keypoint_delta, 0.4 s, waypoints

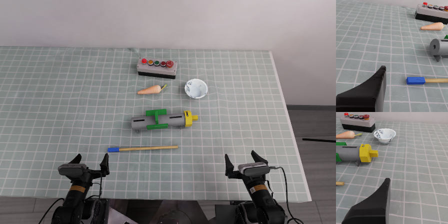R 267 749 172, -12 44 89, 99 -1 14, 94. L -283 775 173, 6 44 90, 99 -10 -1, 100. Camera 917, 0 91 42, 100 0 0

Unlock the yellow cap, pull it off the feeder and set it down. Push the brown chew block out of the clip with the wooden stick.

R480432567507583426463533491 L502478530484524493526588430
